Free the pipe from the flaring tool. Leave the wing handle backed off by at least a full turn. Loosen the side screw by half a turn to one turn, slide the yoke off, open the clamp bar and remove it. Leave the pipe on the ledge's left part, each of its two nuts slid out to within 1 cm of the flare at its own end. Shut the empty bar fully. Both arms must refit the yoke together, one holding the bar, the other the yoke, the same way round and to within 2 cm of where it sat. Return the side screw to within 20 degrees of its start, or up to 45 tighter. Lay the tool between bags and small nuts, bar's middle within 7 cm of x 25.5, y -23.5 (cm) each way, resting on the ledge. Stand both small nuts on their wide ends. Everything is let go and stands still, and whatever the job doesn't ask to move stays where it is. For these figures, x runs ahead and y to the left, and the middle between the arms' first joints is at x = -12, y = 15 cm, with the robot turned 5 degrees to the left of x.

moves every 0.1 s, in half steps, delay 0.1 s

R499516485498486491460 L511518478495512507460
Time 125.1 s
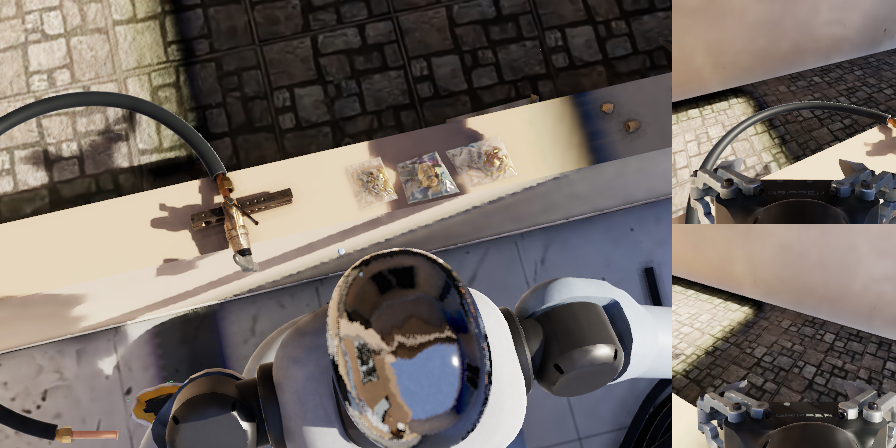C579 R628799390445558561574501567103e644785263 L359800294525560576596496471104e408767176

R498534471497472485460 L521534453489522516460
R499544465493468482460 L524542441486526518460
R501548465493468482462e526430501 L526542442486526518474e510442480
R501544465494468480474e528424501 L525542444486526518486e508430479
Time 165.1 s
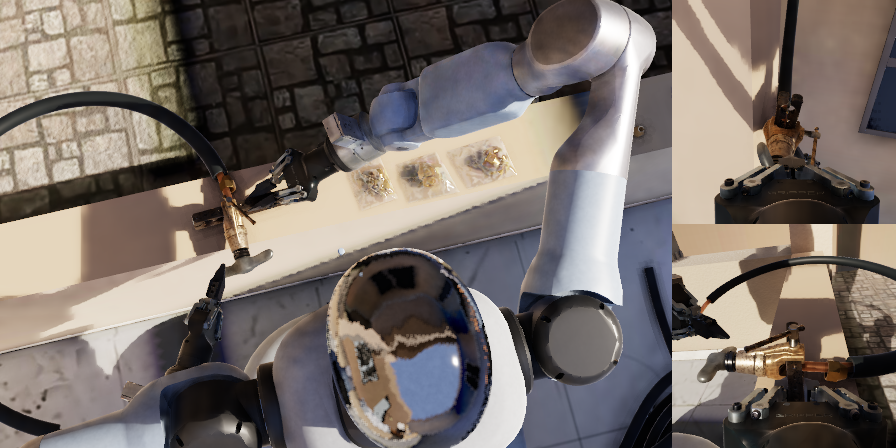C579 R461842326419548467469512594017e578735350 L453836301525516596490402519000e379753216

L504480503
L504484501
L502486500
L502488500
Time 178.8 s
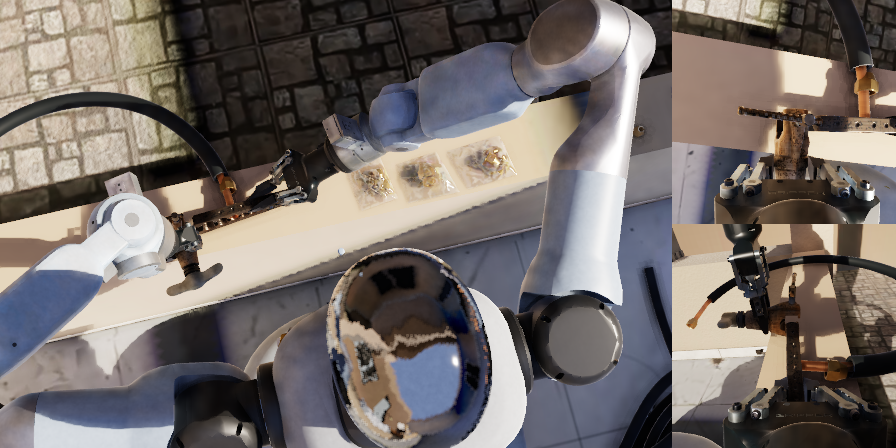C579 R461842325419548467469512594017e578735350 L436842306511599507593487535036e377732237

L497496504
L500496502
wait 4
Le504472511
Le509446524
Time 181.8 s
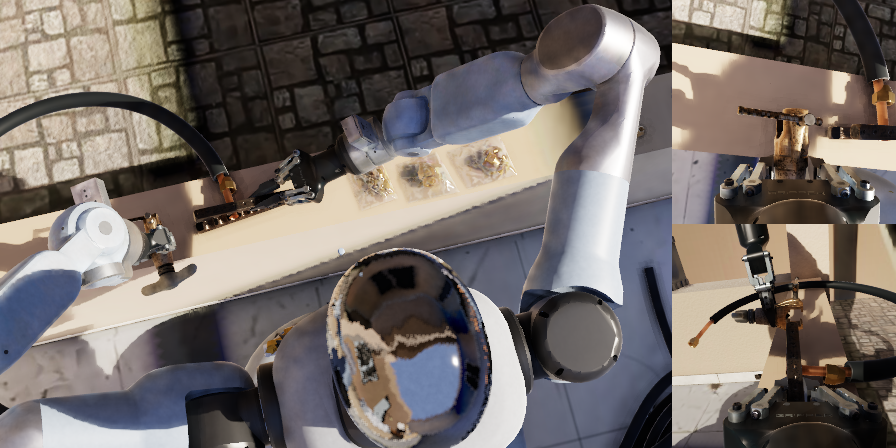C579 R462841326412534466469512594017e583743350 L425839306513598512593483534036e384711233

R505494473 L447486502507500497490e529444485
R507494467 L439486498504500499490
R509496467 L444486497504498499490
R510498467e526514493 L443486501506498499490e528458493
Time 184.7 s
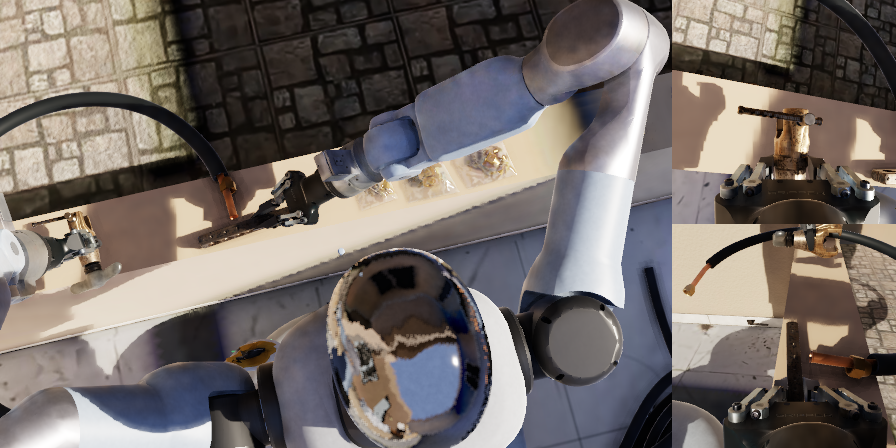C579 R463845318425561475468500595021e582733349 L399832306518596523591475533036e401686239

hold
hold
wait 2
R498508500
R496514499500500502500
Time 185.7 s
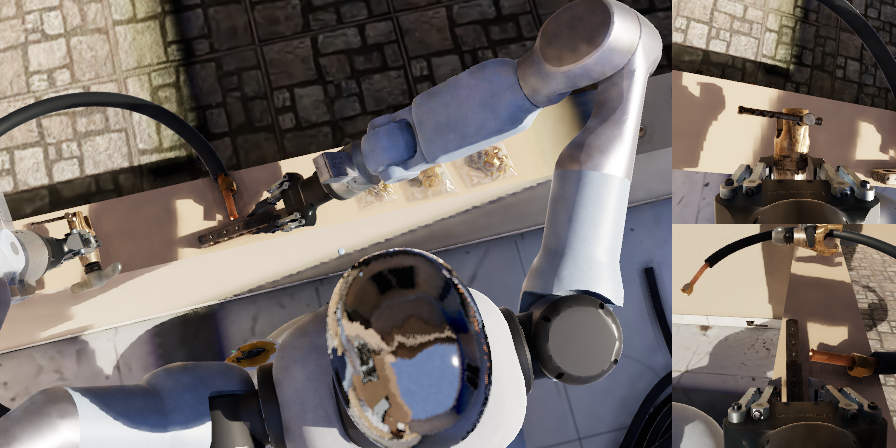C579 R462847318424560475468499595029e580736350 L399832306518596523591475533036e401686239

R501516496
R501510496
R502506498
R502504498
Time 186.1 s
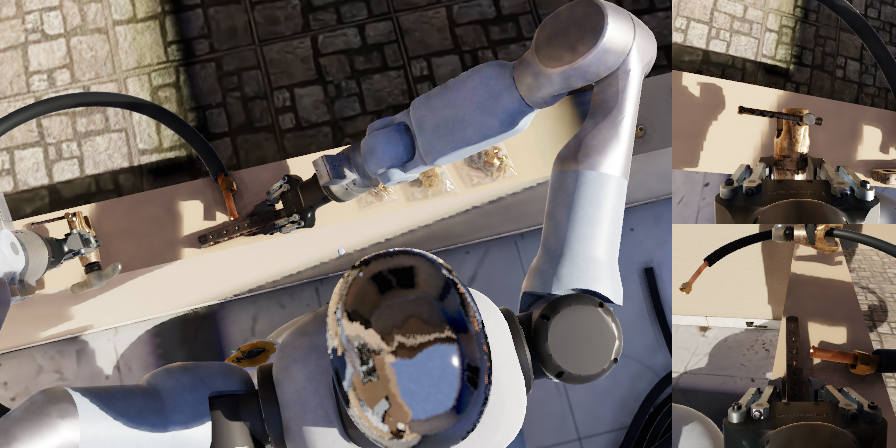C579 R461849318424559475469499595029e580738350 L399832306518596523591475533036e401686239

R502504498
R502504498
R502504498
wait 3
R500500500500500500470
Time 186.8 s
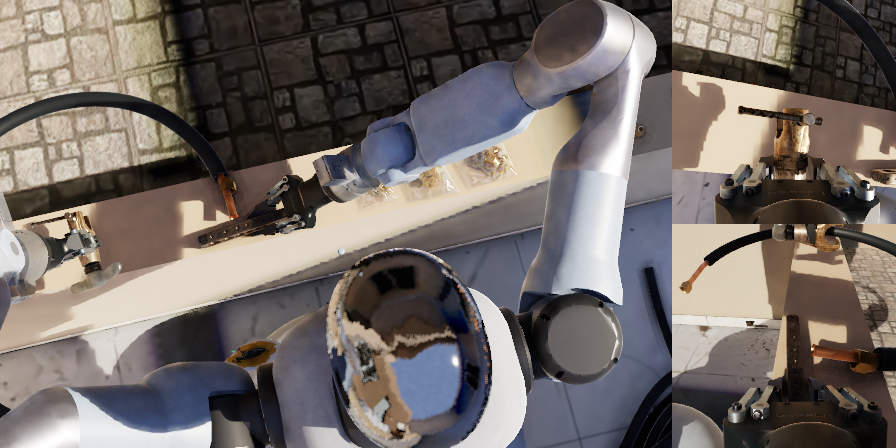C579 R461850318424560475468499595029e579738350 L399832306518596523591475533036e401686239

R500500500500500500470
R500500500500500500481
R500500500500500500484
R500500500500500500484
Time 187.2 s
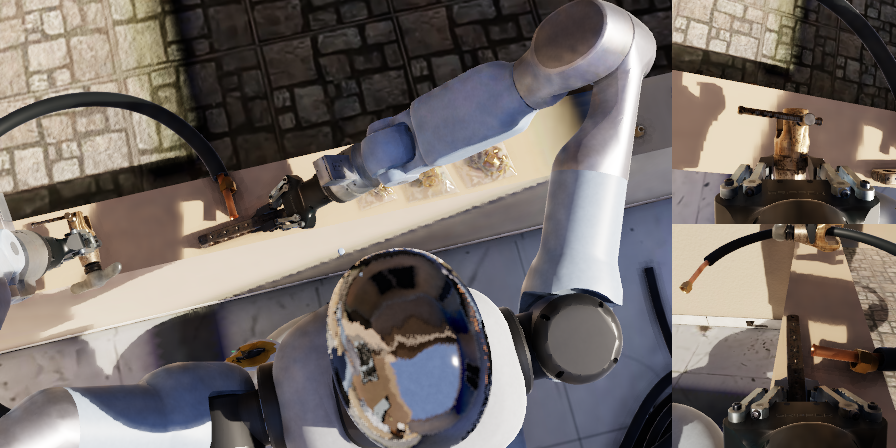C579 R461850318424559475468499595017e580737350 L399832306518596523591475533036e401686239

R500500500500500500484
R500478500
R500458500
R494440501
R484434501
R467444504
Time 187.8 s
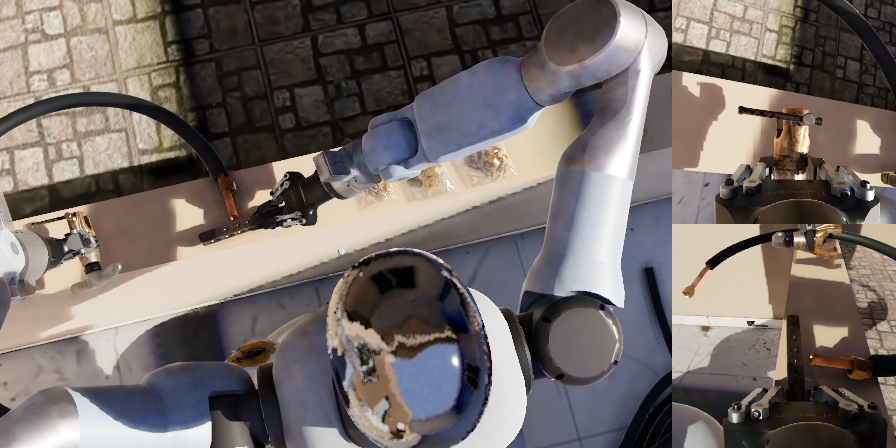C579 R462844318425561475469500595017e581733350 L399832306518596523591475533036e401686239

R456456506
R446470508
R442478513
R440482515
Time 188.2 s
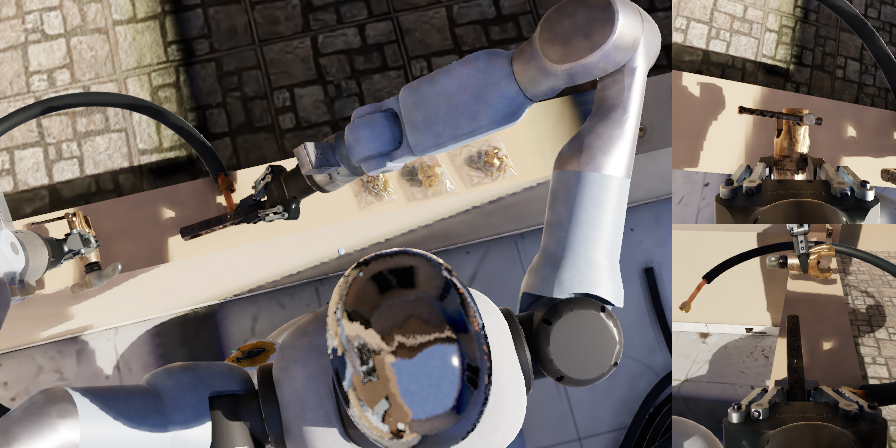C579 R454838319424561475469500595017e577730350 L399832306518596523591475533036e401686239

R442484513
R440482513498500502490
R440482513
R440480517
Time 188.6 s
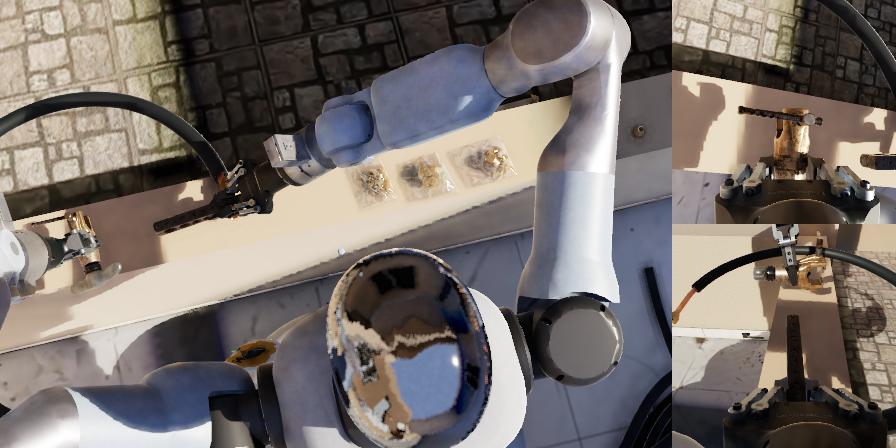C579 R444836321425561474468501595017e570732351 L399832306518596523591475533036e401686239

R442482515e479526504
R461484511e497530506
R464484507
R462486507
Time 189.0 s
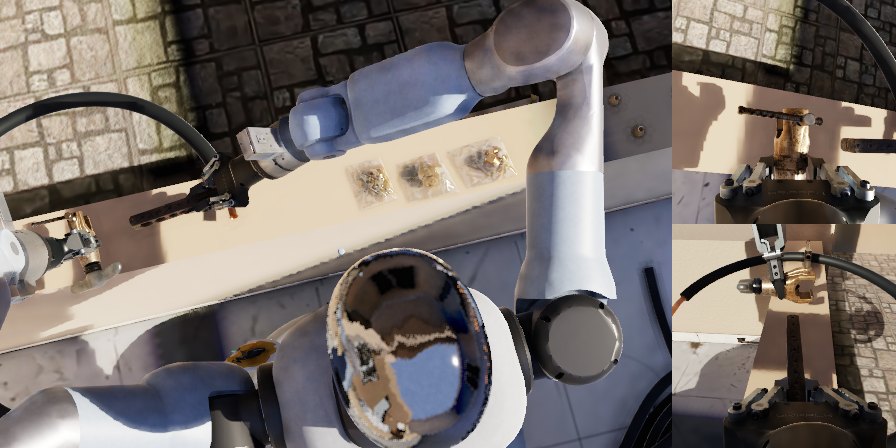C579 R436835323425561474468501595017e565735351 L399832306518596523591475533036e401686239

R460482508
R475484505e502522502
R478486506e507528504
R477486504
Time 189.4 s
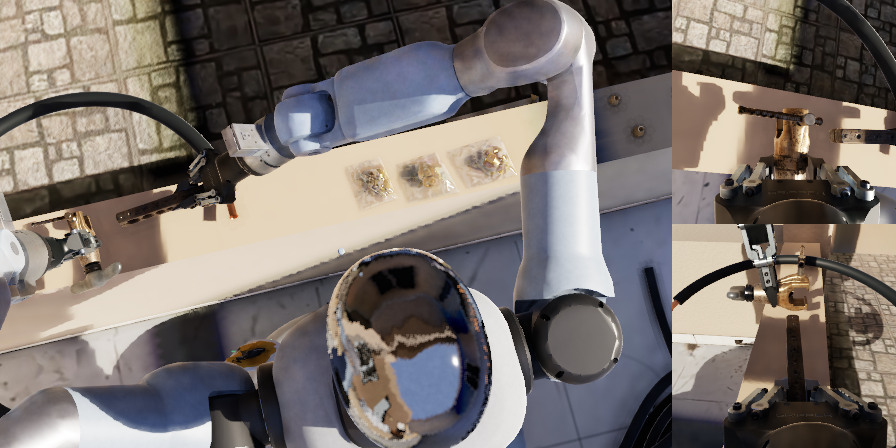C579 R431835324425561474468501595017e562738352 L399832306518596523591475533036e401686239

R475484503
R477486502
R479486502e500522502
R479486504e504528503
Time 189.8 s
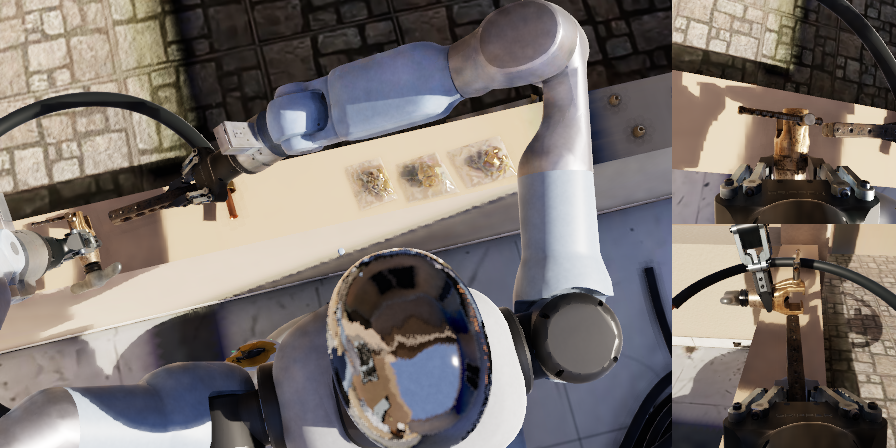C579 R428834325425561474468501595017e562741352 L399832306518596523591475533036e401686239

R479484504
R485486503
R492488500
R494488499
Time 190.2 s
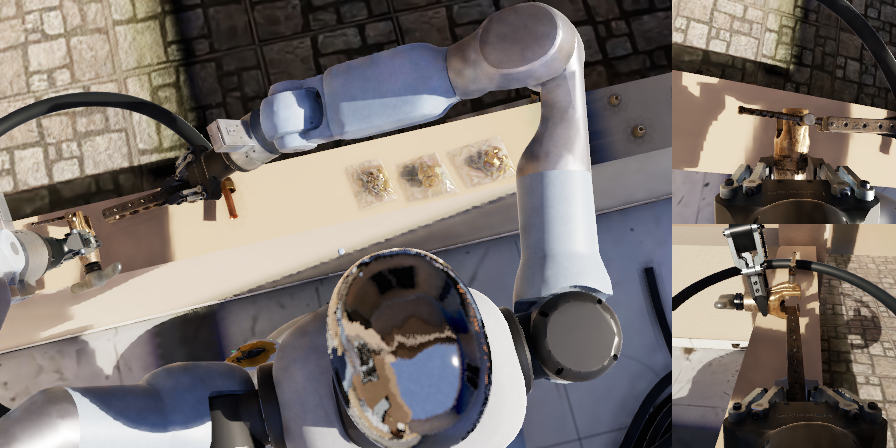C579 R426834326425561475469501595017e562744352 L399832306518596523591475533036e401686239

R494488499
R494488499
R494490499
R496494499
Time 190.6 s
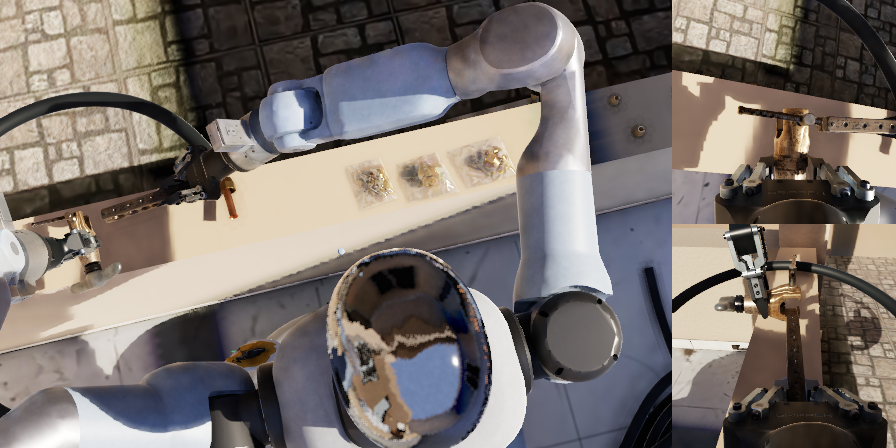C579 R425833326424560474469501595017e562744352 L399832306518596523591475533036e401686239

R498496500
hold
hold
L506502503502500502490
L511504504501502504490
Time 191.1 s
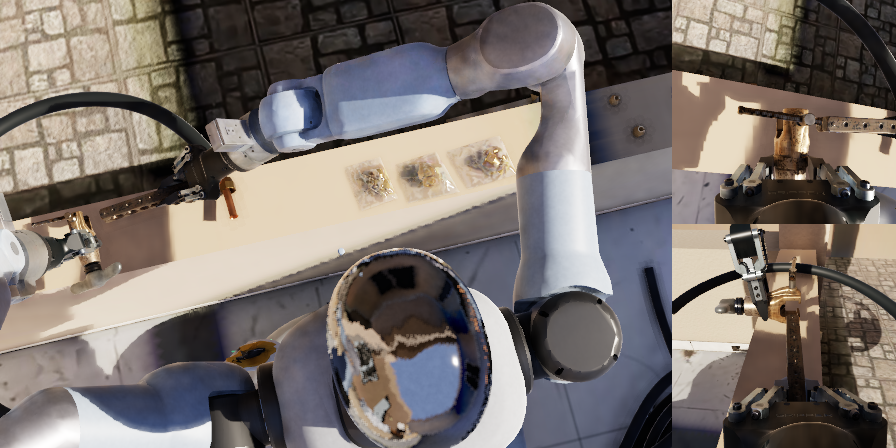C579 R425833326424560474469501595017e562744352 L399832306518596523591475533036e401686239

L516504503
L510504502e513488527
L508502502499500504490e515484529
L508504500
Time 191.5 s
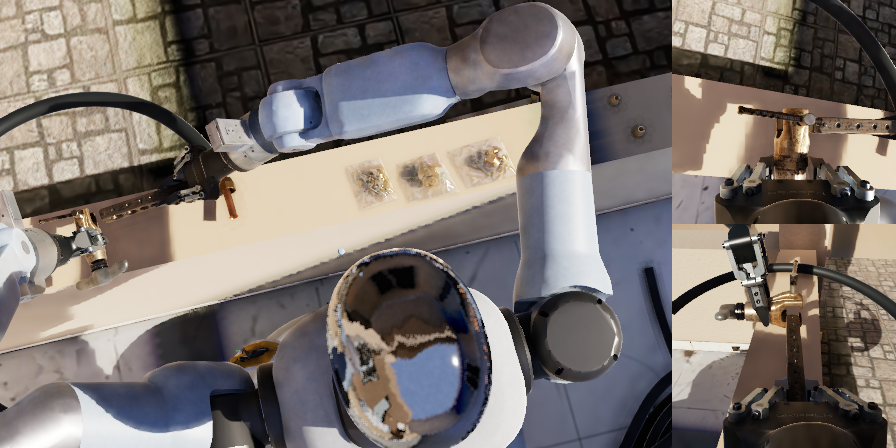C579 R425833326424560474468501595017e562744352 L401833307516596524592476533036e402685241

L514504501
L512504502499502504490
L506504501e506496513
L504502501
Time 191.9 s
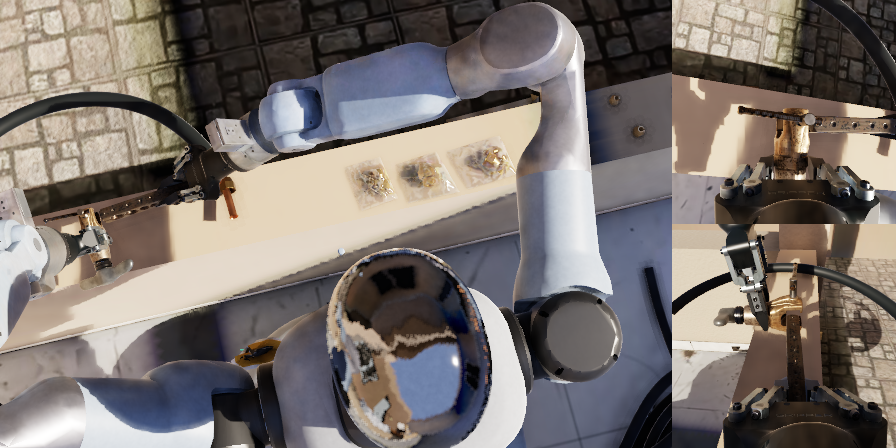C579 R425833326424560474468501595017e562744352 L403833308514596523592479532036e403684244

hold
hold
hold
L502498502
L504498503500498500490
